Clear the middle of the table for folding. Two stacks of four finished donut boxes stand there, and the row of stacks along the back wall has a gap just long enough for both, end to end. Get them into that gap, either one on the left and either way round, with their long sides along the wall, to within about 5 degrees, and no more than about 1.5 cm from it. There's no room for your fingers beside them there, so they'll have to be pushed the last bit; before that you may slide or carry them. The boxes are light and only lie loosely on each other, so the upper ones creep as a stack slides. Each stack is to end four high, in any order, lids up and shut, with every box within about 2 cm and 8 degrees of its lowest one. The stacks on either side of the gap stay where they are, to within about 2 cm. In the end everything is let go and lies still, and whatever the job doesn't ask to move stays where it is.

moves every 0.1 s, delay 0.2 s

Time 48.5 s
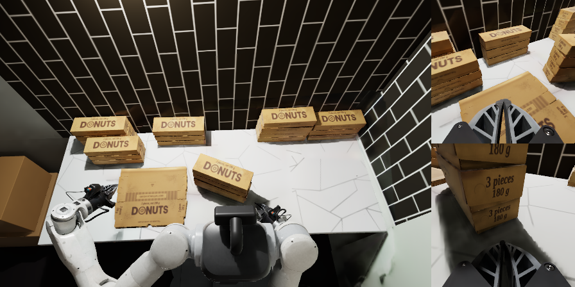C560 R543827353450544574583500556000e543772238 L384767356540558571587500451000e404745248

L507535509501503495500e503523511
L512540513502504495500e504528514
L520545517502505495500e506531518
L528548522502508494500e506532522
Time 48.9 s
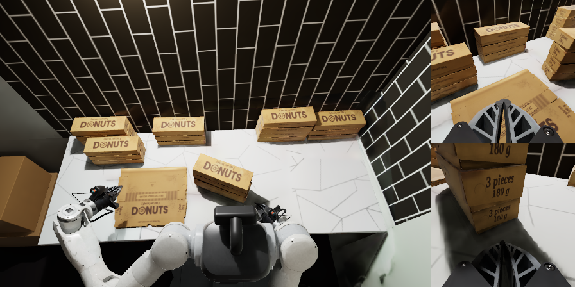C560 R543827353450544574583500556000e543772238 L386778359545555570585497448000e405752252

L537548527502510495500e505532528
L544547531502512496500e506532532
L552544533502515496500e507530536
L557540535503517497500e506527539
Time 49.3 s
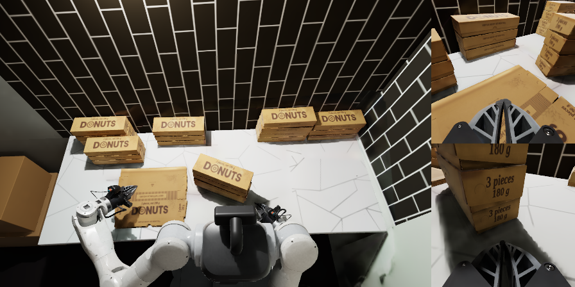C560 R543827353450544574583500556000e543772238 L401800369558550564577493436000e408765263

L560534535503517499500e507523540
L562529533503518500500e507519541
L561523531503519501500e506515541
L556518527503519503500e506511540
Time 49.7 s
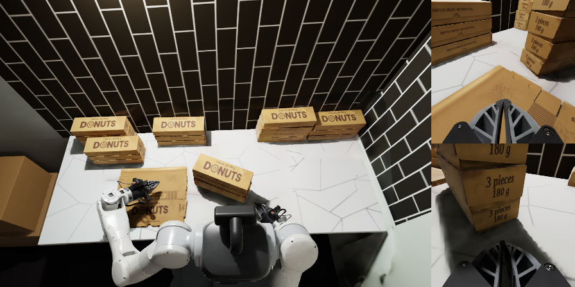C560 R543827353450544574583500556000e543772238 L425816381573548550559494419000e411774277

L549513523504517504500e506508536
L542510519504515504500e505505531
L534508514503513504500e504503526
L525505510502510503500e503501520
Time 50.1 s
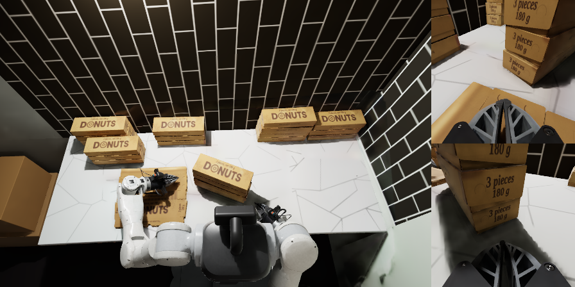C560 R543827353450544574583500556000e543772238 L445822389580550533538501408000e414778291

L514502507501505502500e502501512
L506501503e501500505
L502500501
hold
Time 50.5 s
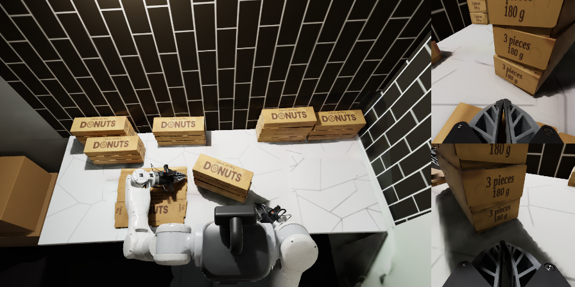C560 R543827353450544574583500556000e543772238 L451824391581552527530504405000e415778296

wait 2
R495500502 L506501498
R490501504 L511503496
R488500505e510500498 L513505494
R492499504e516500496 L509505495e491493496
